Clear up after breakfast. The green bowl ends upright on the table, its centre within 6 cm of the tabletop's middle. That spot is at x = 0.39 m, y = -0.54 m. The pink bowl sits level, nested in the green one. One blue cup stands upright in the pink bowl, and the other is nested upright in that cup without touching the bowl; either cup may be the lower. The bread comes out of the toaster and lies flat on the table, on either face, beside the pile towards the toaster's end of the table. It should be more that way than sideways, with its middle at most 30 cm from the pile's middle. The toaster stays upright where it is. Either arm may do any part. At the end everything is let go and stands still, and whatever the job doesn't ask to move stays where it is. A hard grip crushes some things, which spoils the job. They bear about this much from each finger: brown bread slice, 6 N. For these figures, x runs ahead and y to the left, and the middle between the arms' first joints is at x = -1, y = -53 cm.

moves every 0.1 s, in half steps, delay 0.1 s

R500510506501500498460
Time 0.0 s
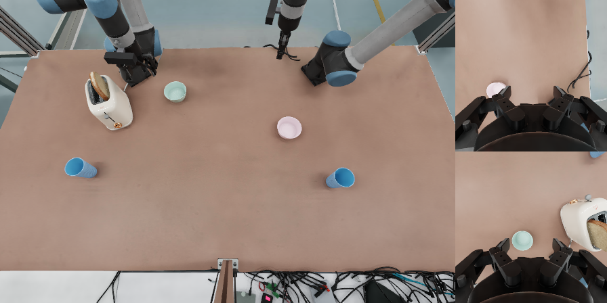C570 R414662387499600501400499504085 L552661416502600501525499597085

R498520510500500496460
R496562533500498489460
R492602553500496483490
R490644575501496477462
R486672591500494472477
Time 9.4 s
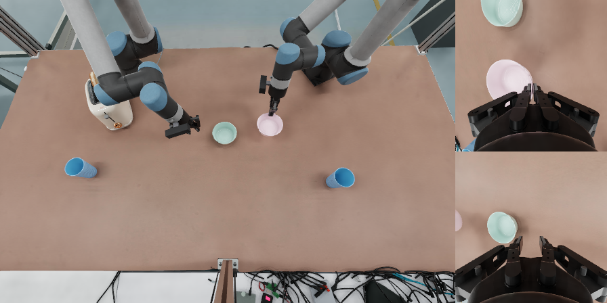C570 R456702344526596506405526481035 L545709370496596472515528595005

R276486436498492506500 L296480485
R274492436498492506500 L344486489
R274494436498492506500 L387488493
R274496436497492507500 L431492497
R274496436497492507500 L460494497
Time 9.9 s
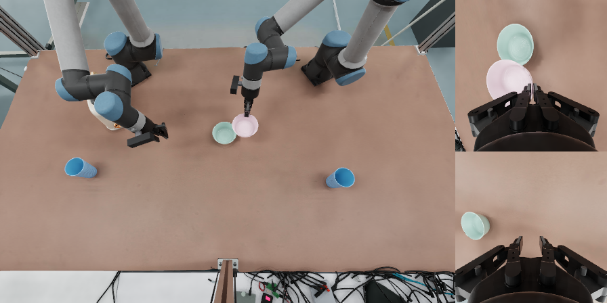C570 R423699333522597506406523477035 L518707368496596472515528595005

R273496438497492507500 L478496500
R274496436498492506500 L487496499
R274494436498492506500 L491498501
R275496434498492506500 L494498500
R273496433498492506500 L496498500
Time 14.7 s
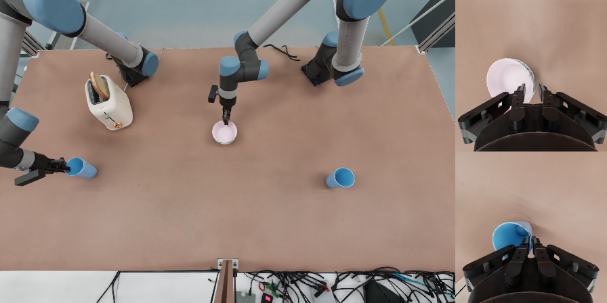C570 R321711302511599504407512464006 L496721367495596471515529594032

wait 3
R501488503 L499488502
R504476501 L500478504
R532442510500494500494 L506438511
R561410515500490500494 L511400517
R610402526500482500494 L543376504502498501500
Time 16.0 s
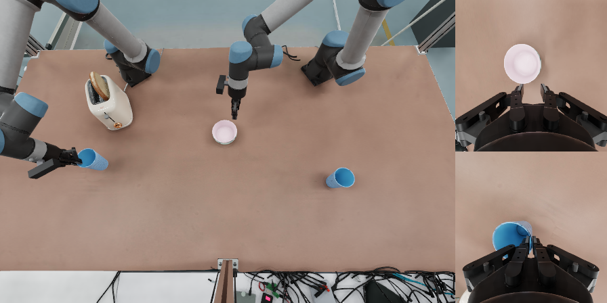C570 R345697307511599506413513452006 L508701364496596473513528595035

R720474558499462502494 L702488394509492499500
R722476558499462502494 L704494390509492499500
R722478558498462499494 L706498389509492499500
R722478558498464499494 L706498389509492499500
R722478558498464499494 L706500389509492499500
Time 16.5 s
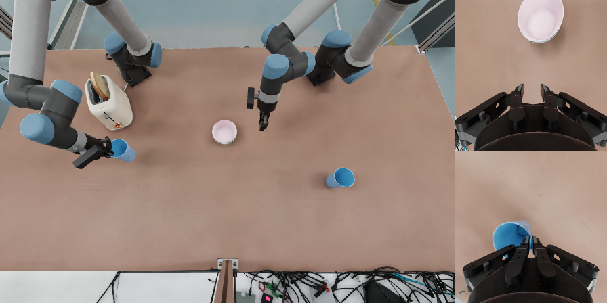C570 R379694315509599508424512436006 L538699347498597477509523597035

R722478558500464500494 L706498389506492500500
R722478558500462500494 L706500389506492500500
R722478558500462500494 L706498389506492500500
R723476557498462499494 L706498389508492501500
R723478555498462499494 L706498389508492501500
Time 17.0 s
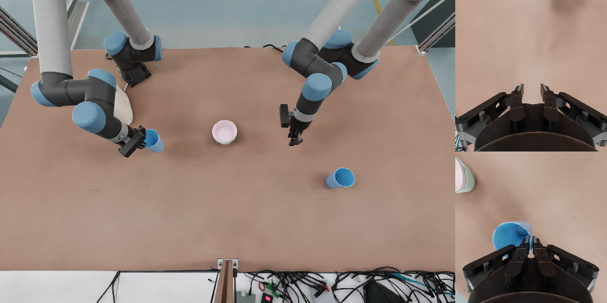C570 R413692324507599510438513422006 L568699330499598481505519598035

R723478555498464499494 L704500388509492499500
R725480555500464500494 L704500388509492499500
R723480555500464500494 L701500391509492499500
R723480555500464500494 L698500393508492501500
R700482548500466500494 L668500411506494500500
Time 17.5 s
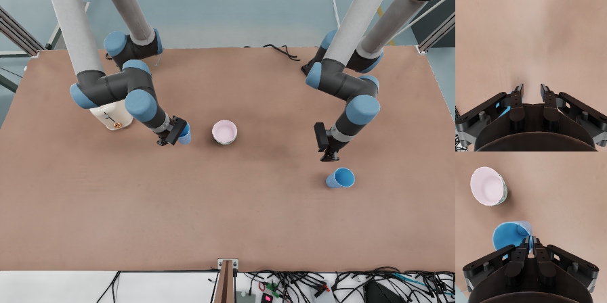C570 R447690332505599511454512412006 L598699313500599485501515599035

R676482543500470500494 L637502429504494500500
R628486530500478500494 L592502452
R585488520500486500494 L556502472
R548492510500492500494 L531500486
R525492503 L516500493
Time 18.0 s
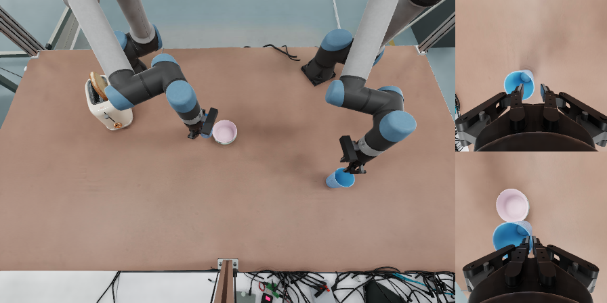C570 R470688339504599512467512406006 L617699303501599487498513599035

R513494501 L508500497
R507494498 L505500498
R503494497
R501494496
R501496498
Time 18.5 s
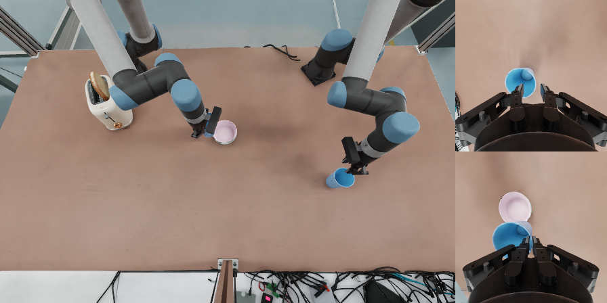C570 R473688339503599512468512406006 L618699302501599488498512599035

hold
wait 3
R510500502 L502506507
R523500507 L506512511
R563500516 L506530511
R598500525 L506544507
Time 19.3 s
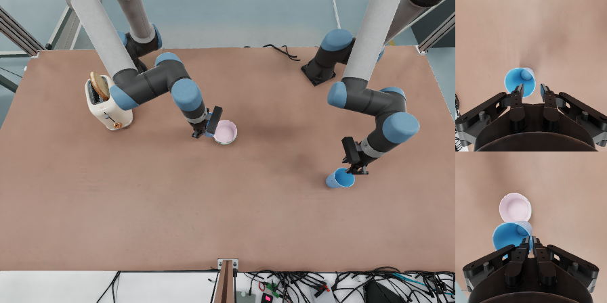C570 R474688339503599512468512406006 L619700303501599488498512599035

R608512527 L504558501
R605522528 L503568497
R576550521 L501560496
R551576513 L501548496
R529590507 L503532499
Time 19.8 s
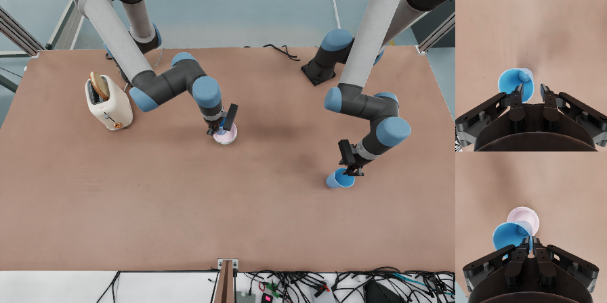C570 R488690342503599512468512406006 L619707303501599488498512599035

R514600503 L502520501
R507582503 L502512501
R503562503 L501508503
R500540504 L501506503502500501465
R499524504 L501504503500500500465
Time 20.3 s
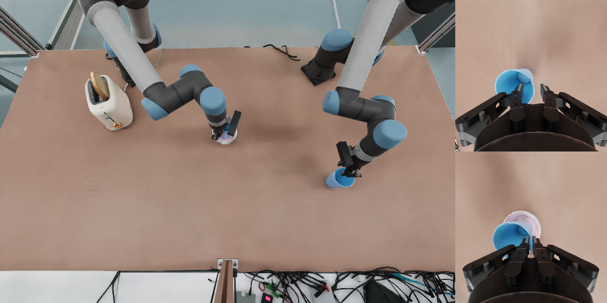C570 R490702343504599512468512406006 L619710302501599488498512599035

R499514504 L502504501500500500465
R499510504
R499508502500500500529 L500500500500500500475
R499506502500500500529 L500500500500500500490
R499506502500500500529 L500498500500500500494
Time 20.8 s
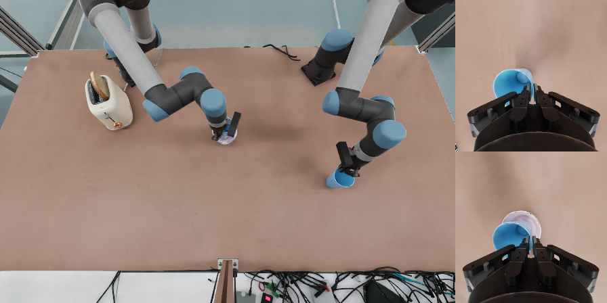C570 R490704343504599512468512406006 L619711303501599488498512599007

R499504502500500500529 L500498500500500500494
R499502502500500500520 L500498500500500500494
R500500500500500500505
hold
hold
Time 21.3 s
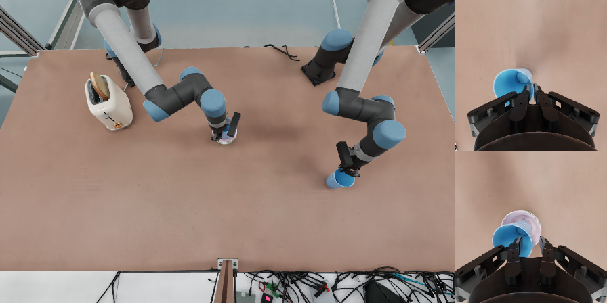C570 R490705343504599512468512406035 L619711303501599488498512599007

hold
R501488498 L497488501
R501478498 L497476501
R496436499500500500515 L469438514
R491396496500502500515 L444400523
R456352509498508499515 L395386543
R421320521496514499515 L358382561
R373314539496522500505 L328398577
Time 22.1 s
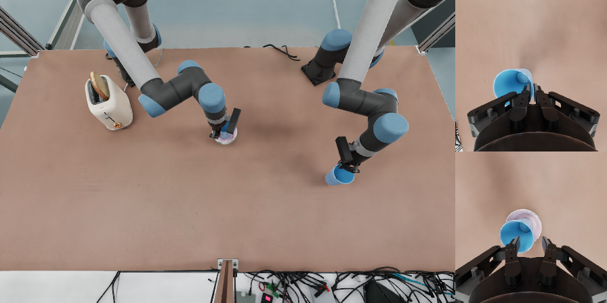C570 R489695344503599512467513406047 L613702306501599488498512599007

R335316554496528500500 L310414587
R309358567495532502500 L301428592
R294398577495536502500 L296438594
R287438585495536502500 L295442596
R284466588495538502500 L294444598
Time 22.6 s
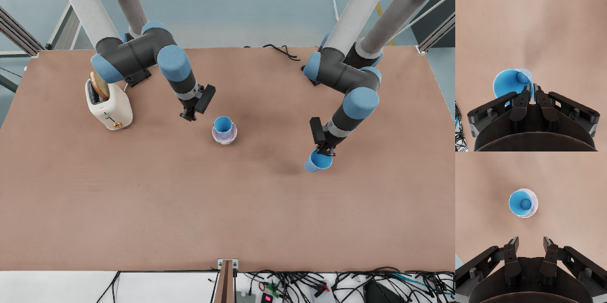C570 R465671352505599510454511412050 L586689318501599488498512599007

R283482589495538502500 L293444597
R283492589494538504500 L293444597
R285496590494538504500 L293444597
R285498590494538504500 L293444597
R285500590494538504500 L293444597
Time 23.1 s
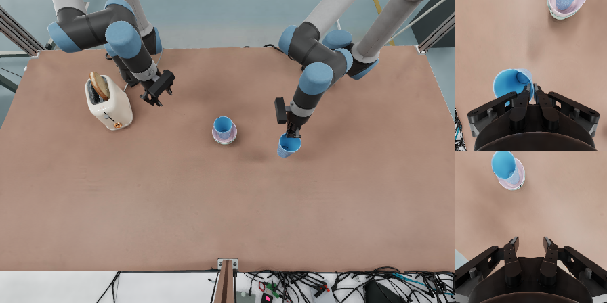C570 R432668365505600506438508422050 L555682333501599488498512599007

R285500590494538504500 L293446597
R287500591496536505500 L296448594
R286502593496536505500 L298450593
R288502593496536505500 L332458579
R288502593496538505500 L363466565
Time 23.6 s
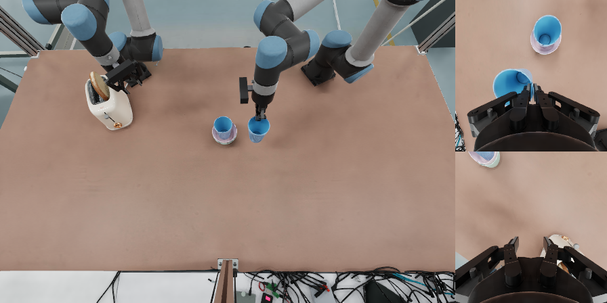C570 R400668377504600503424505435050 L525674347501599488498512599007

R288502593498538506500 L408478544
R290502594498538506500 L442486527
R295502592498536506500 L467492513
R299502591499536504500 L483496506
R335502576499530504500 L490498503
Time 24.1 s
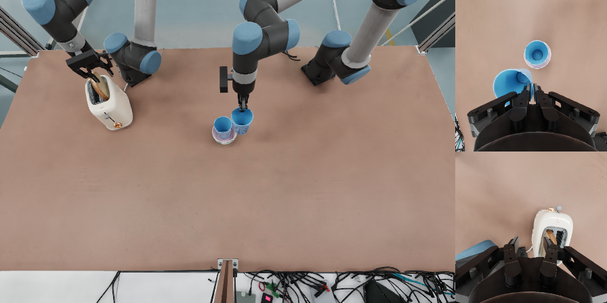C570 R367668390501600501413502452050 L511671353501599488498512599007

R370502563499524504500
R417502543499516502500
R451502528499508502500 L505502498
R475500516 L505502498
R487500510 L505502498
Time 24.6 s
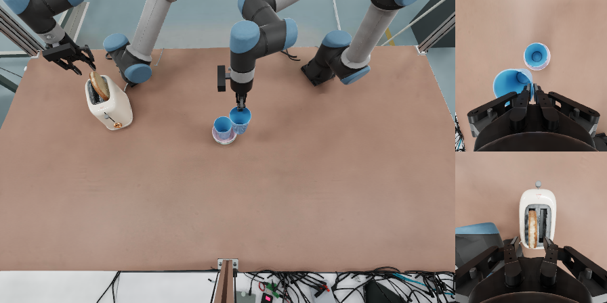C570 R349668399500600500408500462050 L510670354501599488498512599007

R493500506 L505500498
R499500504 L505500498
hold
hold
hold
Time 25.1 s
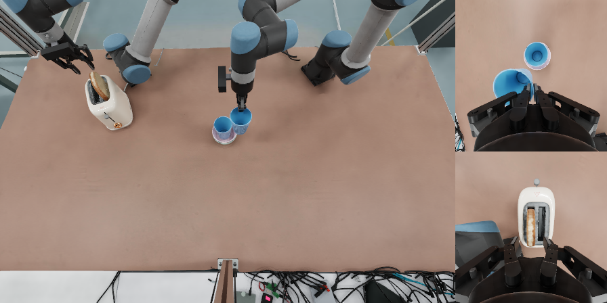C570 R348668399500600500407500462050 L510671353501599488498512599007

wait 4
R503510493 L486500508
R505522487 L476500512
R505554487 L437500529
R505582487 L403502546
R504596491 L390502552502500501494
R502600494 L389502553
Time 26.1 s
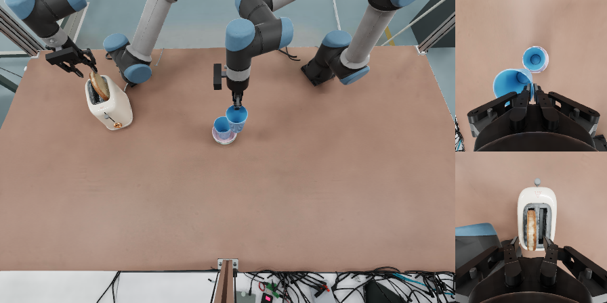C570 R349673398500600500407500462050 L505670356500599488498512599007

R501578496 L416508540
R499552497 L443514530
R499530497 L467538517
R498514499 L481562510
R498506499 L489590506
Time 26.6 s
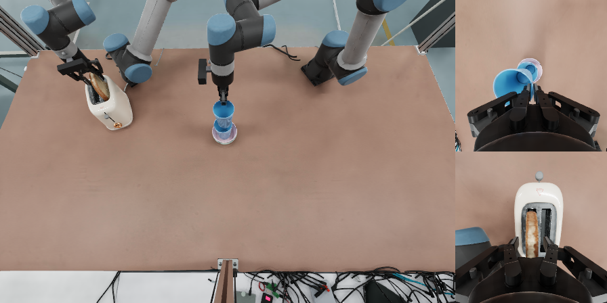C570 R349684398500600500407500462050 L493671361500599488498512599007

L494612504
R498502499500500500468 L497620503
R498502499500500500468 L497624503
R500500500500500500468 L497602503
L499582504
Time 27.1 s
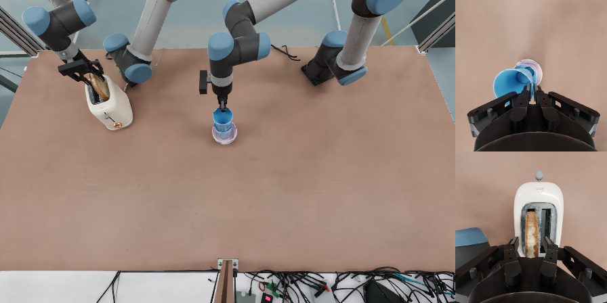C570 R349685398500600500407500462044 L492686361500599488498512599007

R500500500500500500479 L499554504
R500500500500500500495 L499534504
L499522504
L499514502
L499512502500500500529
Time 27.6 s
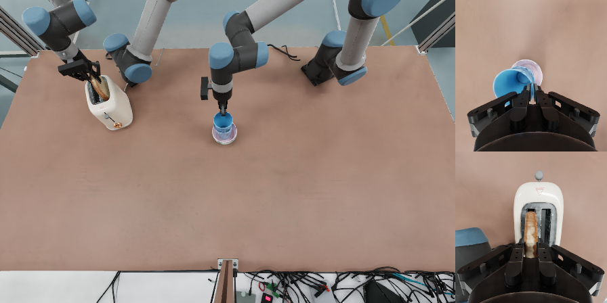C570 R349685398500600500407500462018 L492694362500599488498512599007

L499510502500500500529
L499508502500500500529
L499504502500500500529
L499500502500500500522
L500498500500500500506
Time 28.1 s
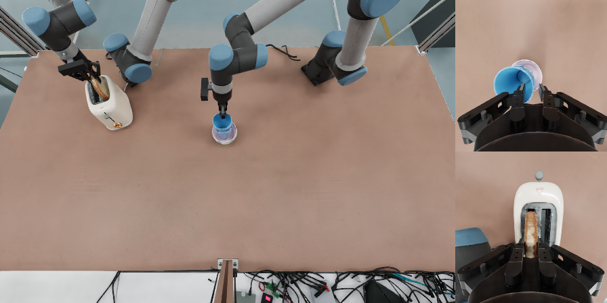C570 R349685398500600500407500462018 L492695362500599488498512599032

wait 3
R500490500 L500488500
R500480500 L499476502
R500440500 L504436506500500500540
R500402500 L507396509500500500540
R506364496501498498500 L543374523504500501540
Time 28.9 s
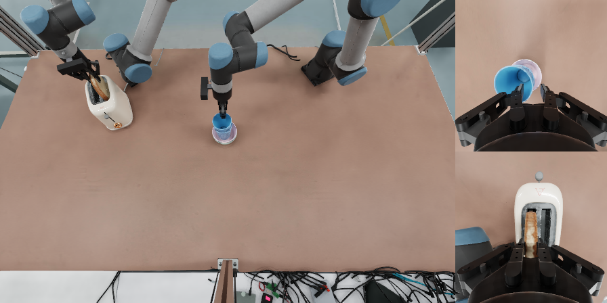C570 R349682398500600500407500462018 L493693362500599488498512599035

R514340492501498496500 L579364533506500500540
R546354475506494485500 L628390546510500502540
R578378460511492476500 L667420552513500501525
R615428442516490465500 L693450556514500501511
R640470428520486459500 L707474559517500500510
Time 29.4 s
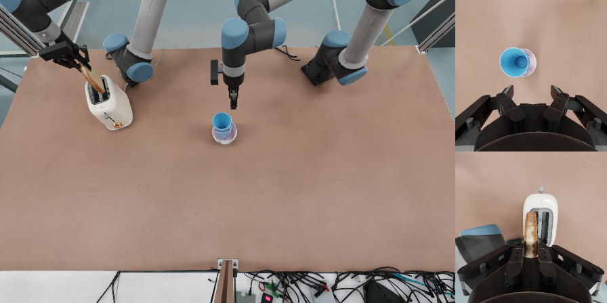C570 R353662395505600502408506460018 L506676367500600492498508600078

R658504420523486453500 L684486552514500501500
R668524415526484450500 L657494544513500501500
R675534414527484448500 L607496529508500501500
R678538412528484449500 L568498518
R678544412528484449500 L538498508
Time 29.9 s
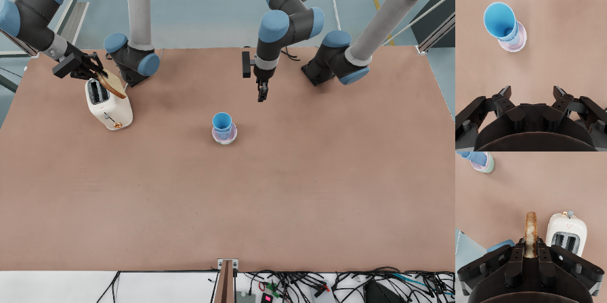C570 R376663383529595515416532456018 L531674375500600499498501600085

R678546412530484450500 L520498504
R678570412532482450500 L512498502
R678592412532482450500 L506498500
R676622412532482450500 L504500500
R676646412534484451500
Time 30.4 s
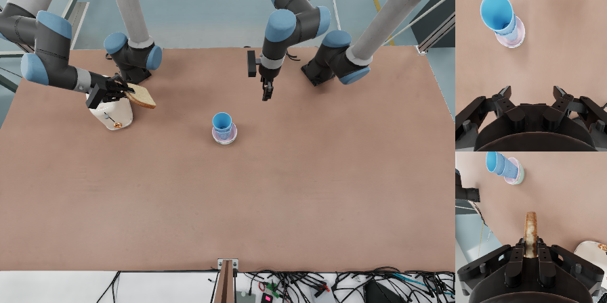C570 R402672370550580533433560456018 L534674376500600500498500600085

R676664412533484453500
R676674412533484453500
R670678416534484455500
R667678419534484457500
R635652434528488466500
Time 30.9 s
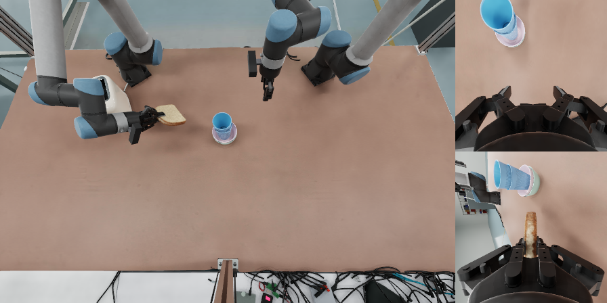C570 R428696357564558551454582465018 L535674375500600500498500600085

R606626449522490472500
R571586467514494482500
R542552480508496490500
R523528490504498495500
R513512494
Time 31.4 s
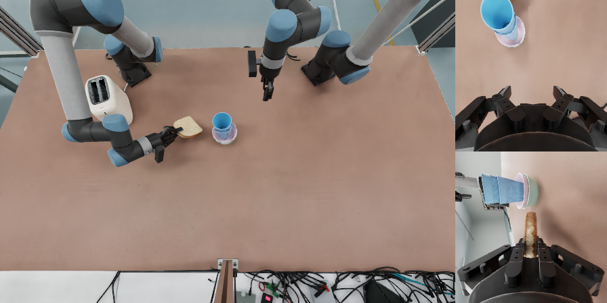C570 R443714349568543559467590472018 L535674375500600500498500600085

R508506497
R505502498
R505500498
hold
hold
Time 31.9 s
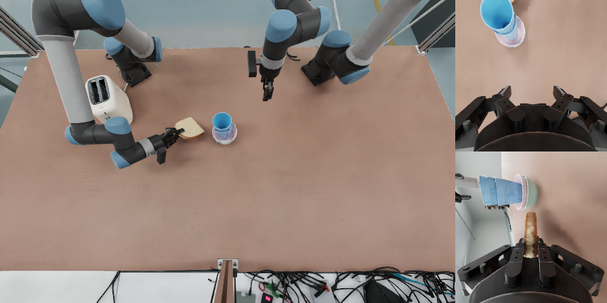C570 R444715349568542560468591472018 L535674375500600500498500600085

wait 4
R497504501
R497510501
R497528501
R497546501
R497554501
R497556501
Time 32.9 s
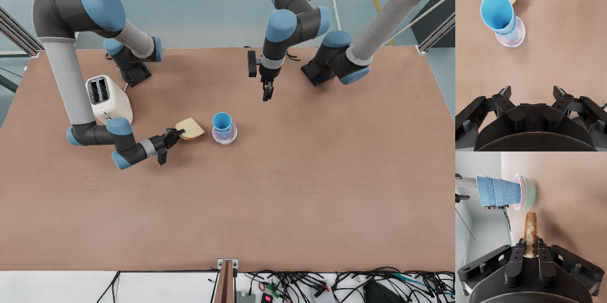C570 R444717349568542560468591472018 L534674375500600500498500600085

R499542502
R499530502
R499518502
R499510504
R499506504
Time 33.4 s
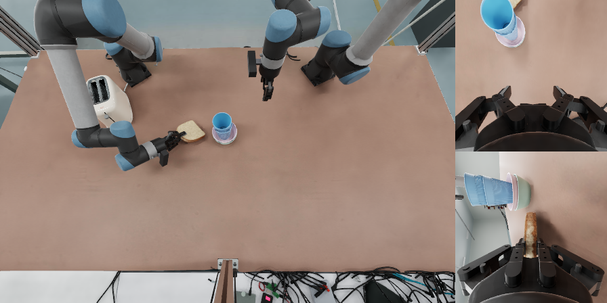C570 R444722349568543560468591472018 L534674375500600500498500600085

R499506504
R499504502500500500528
R497504501500500500528
R491502495500500500528
R485502488500500500528
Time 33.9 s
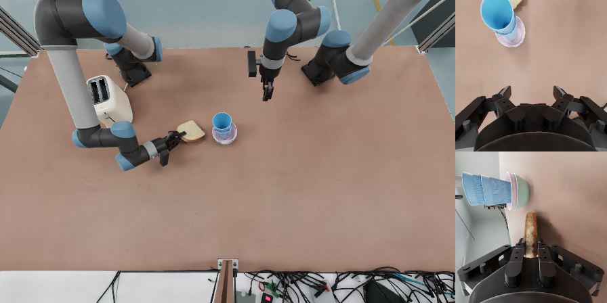C570 R444723349568542560468591472023 L534674375500600500498500600085

R461500468500500500517
R439500446
R422492431
R413486421497500503500
R427454435489500511500
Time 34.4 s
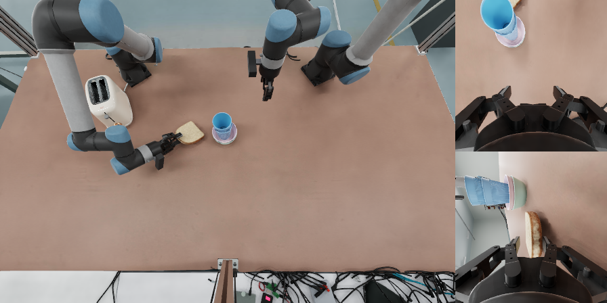C570 R438723344568542560468591473046 L534674375500600500498500600085

R445424449482500519500
R466394467475500525500
R480370479471500531500
R488378487471500530500
R495392492475500525500
